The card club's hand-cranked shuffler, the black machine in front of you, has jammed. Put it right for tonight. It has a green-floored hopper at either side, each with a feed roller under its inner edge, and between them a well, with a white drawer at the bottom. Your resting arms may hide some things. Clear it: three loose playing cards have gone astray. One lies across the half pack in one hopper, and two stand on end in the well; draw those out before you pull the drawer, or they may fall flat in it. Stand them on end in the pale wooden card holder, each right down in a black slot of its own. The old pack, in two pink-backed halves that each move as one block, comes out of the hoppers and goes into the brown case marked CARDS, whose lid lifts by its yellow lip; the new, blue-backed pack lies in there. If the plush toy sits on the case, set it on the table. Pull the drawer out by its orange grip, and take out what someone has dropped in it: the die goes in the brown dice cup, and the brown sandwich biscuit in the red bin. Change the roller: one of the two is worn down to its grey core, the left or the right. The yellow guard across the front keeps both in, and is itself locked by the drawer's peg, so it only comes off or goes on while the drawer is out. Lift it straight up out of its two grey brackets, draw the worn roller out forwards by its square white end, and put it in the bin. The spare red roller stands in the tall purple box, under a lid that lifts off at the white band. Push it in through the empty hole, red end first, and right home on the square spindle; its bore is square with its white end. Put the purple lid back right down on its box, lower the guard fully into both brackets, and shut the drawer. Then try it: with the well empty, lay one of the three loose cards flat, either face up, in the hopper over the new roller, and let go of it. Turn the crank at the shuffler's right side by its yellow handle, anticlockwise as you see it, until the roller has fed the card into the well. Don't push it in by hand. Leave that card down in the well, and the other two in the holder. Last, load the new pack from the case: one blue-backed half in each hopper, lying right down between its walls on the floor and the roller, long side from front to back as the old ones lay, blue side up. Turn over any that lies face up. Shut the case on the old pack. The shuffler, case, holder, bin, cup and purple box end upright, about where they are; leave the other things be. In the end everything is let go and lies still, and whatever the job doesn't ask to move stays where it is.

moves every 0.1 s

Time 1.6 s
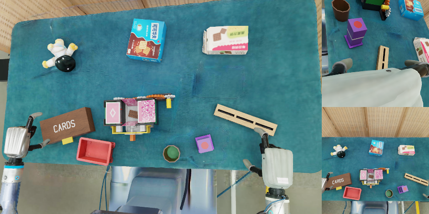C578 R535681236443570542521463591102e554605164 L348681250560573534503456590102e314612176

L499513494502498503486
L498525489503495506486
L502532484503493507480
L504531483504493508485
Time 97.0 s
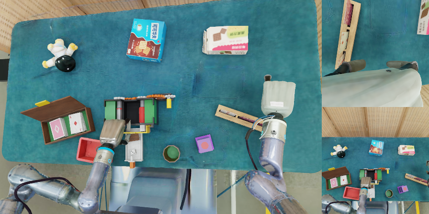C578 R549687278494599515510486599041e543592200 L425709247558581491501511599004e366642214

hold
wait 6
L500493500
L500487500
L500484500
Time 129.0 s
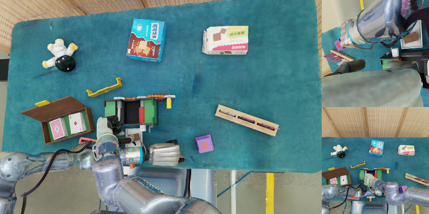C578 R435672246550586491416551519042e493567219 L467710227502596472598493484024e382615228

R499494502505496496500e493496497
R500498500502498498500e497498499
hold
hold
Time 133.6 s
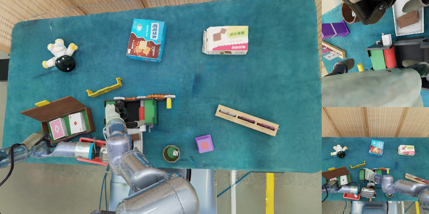C578 R435689259552586495416552519095e484578224 L427705234510599509588495453034e359611227

L475495501502505502506
L469492500502507502506
L464491502503508503505
L475494501502505502500
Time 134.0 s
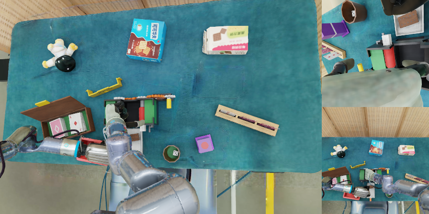C578 R435689259552586495416552519095e484577224 L415701235508599512583500444037e355606227

R500503494 L476493500501505503507
R500505487 L470490498500507504506
R500506486 L465488501500508504505
R500504492501497499500e500502501 L476492500500506503500
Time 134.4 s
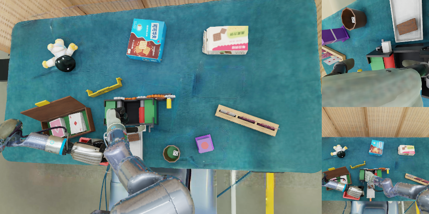C578 R435690254551586494416551520095e483577224 L403697235504599511577504437040e353602227

R501510486e507512506 L477492499500505503505
R500516478 L472489498499506504505
R500515481 L475491500500505504500
R500516491 L489496499500503502500
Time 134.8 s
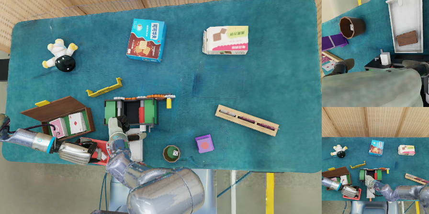C578 R435696247551586494416551519095e486584226 L394694235500599511573507432042e352600226

R500519496 L498499499
R500518497
R500512500
R500510500
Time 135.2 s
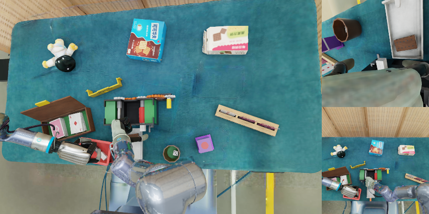C578 R435702246552585494416552519095e487590228 L394694235500599511572507431042e352600226

R500509500
R500509499
R500508500
R499507500
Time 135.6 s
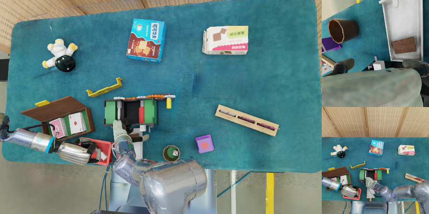C578 R435705246552585494416552518095e487593229 L394694235500599511572507431042e352600226

R499507500
R500507499
R500504500
R500502501
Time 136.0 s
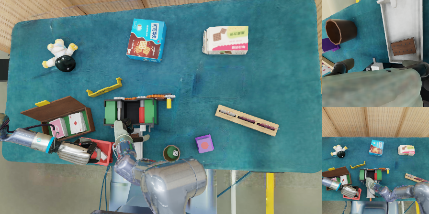C578 R435707245552585494416552519095e487596229 L393694234500599511572507431042e352600226

hold
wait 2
R499504500
R499506500
R499507499
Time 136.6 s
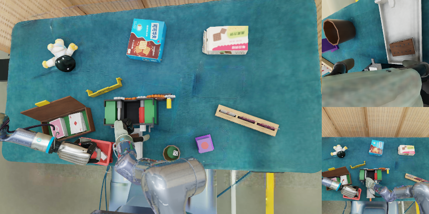C578 R434708245552585494416552519095e487597229 L394694234500599511572507431042e352600226

R499507499
R500505499
R500505500
R500506501
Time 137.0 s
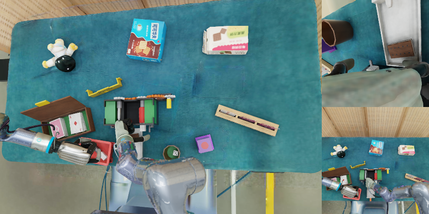C578 R434711245552585494416552519095e487600229 L394694234500599511572507431042e352600226

R500507500
R500506500
R500503497
R500501494
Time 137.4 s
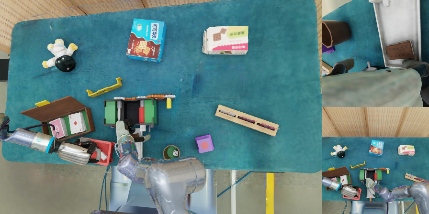C578 R434713245552585494417552519095e487602229 L393694234500599511572507431042e352600226

R499500492
R499500493
R500500493
R500501492
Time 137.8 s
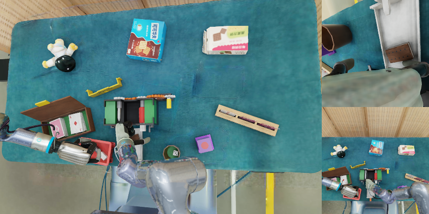C578 R434712242552586494417552519095e487603229 L393694234500599511572507431042e352600226

R499501492
R500500493
R500500493
R499500492
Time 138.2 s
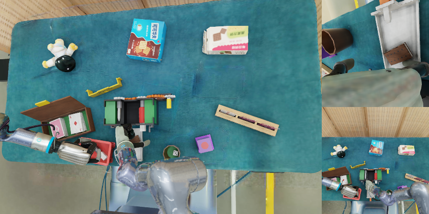C578 R434712240552585494417552519095e488603229 L393694234500599511572507431042e352600226

R499500492
R500501493
R500501496
R500500498
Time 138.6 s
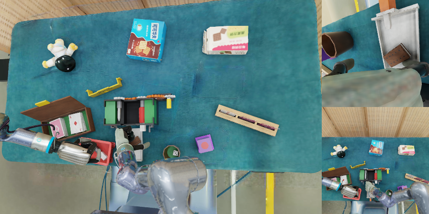C578 R434713238552585494417552519095e488604229 L393694234500599511572507431042e352600226

hold
hold
R500490501
R500479503
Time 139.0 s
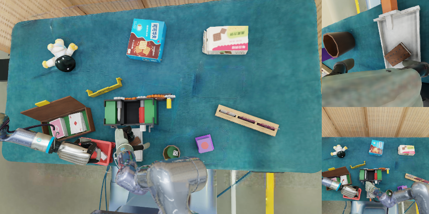C578 R434710238552585494417552519095e488602229 L393694234500599511572507431042e352600226

R502469503498502502494
R505465500495505504494
R503479500497503502500
R506494499495506505500
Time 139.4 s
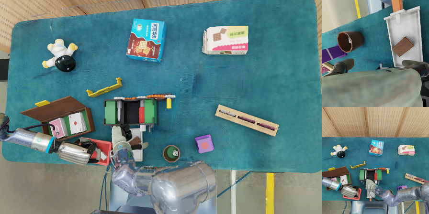C578 R435700238547587487415549521094e493592228 L393694234500599511572507431042e352600226

R511501495490510508500
R517503498490513509495
R515504497489513510495
R516504497489512510500
